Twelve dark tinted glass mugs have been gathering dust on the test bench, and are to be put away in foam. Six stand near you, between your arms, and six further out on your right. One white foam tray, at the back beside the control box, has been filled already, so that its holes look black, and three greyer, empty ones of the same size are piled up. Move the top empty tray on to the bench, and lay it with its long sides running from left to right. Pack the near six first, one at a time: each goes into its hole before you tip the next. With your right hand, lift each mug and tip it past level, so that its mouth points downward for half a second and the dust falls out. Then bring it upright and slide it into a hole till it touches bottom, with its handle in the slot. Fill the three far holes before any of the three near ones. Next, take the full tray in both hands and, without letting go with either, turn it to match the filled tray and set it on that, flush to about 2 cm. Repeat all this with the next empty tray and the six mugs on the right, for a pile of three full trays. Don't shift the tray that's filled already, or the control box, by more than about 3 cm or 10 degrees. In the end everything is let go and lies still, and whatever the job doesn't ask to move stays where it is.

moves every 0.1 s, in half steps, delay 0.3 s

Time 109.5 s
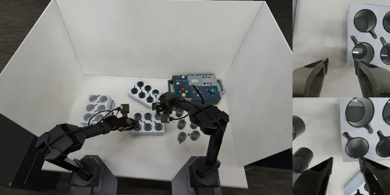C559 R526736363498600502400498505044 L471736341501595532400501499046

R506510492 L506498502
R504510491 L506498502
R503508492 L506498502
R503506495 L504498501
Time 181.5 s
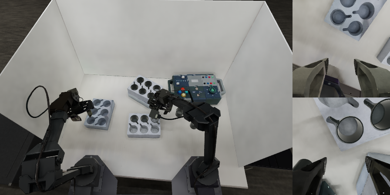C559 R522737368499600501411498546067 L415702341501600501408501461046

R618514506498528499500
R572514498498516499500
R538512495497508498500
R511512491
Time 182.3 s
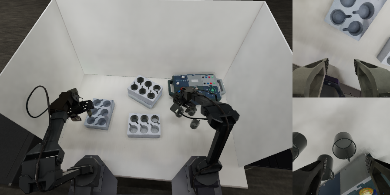C559 R556738373500600503429497570067 L415702341501600501408501461046

R502512490
R503508492
R502508494
R501508496
R499506497
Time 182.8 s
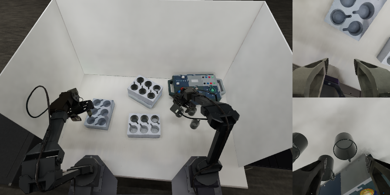C559 R556738373500600503428498570067 L415702341501600501408501461046

R499504497
R500502500
hold
hold
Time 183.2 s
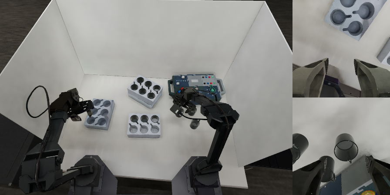C559 R556738372500600502428499570067 L415702341501600501408501461046

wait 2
R499504502
R499510502
R496526502
R496540502
R499548502
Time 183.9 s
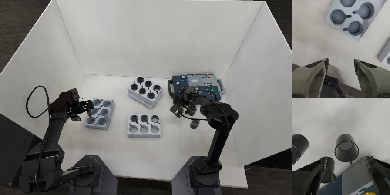C559 R556739372500600501428499570067 L415702341501600501408501461046

R498548499
R500532500
R498516499
R499506497500500500490
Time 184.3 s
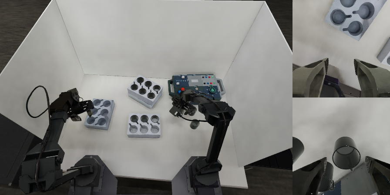C559 R556747373500600502428499570067 L415702341501600501408501461046

R499502497500500500490
R499500497500500500494
hold
hold
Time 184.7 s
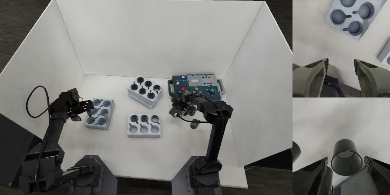C559 R556749373500600502428499570058 L415702341501600501408501461046

hold
R500498500500500500479
R500498500500500500479
R500498500500500500488
R500500500500500500490
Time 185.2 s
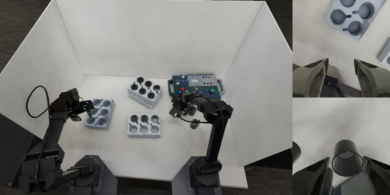C559 R556749373500600502428499570048 L415702341501600501408501461046

R500498500500500500490
R500500500500500500490
R499492502
R499486502
R501452503
R499420504
R494394513508498503490
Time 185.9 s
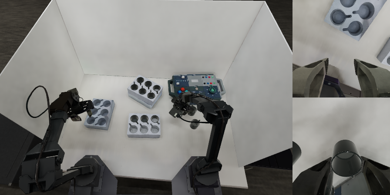C559 R556749372500600501428499570047 L415702341501600501408501461046

R487380523515496503490
R465390554541490507490
R441404578564482510490
R413414598586474516490
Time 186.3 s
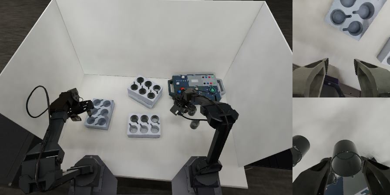C559 R556735372500600503429498570047 L415702341501600501408501461046

R395418603597468518490
R382400593604468521490
R378384578607470525490
R373360553607470528490
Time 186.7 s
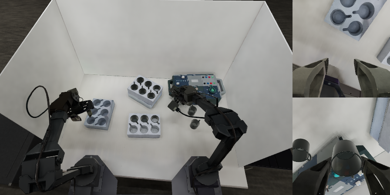C559 R547721385492592539423469556047 L415702341501600501408501461046

R375346533607474528490
R382332501605478534490
R388324479605478538490
R403326447601478543490
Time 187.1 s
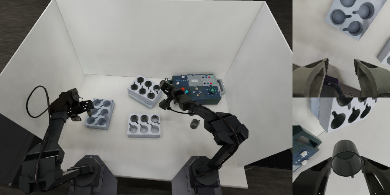C559 R524699398468541585425434503047 L415702341501600501408501461046

R413332425600478545490
R434360416586480540490
R452384415571484537490
R472428442546490525490
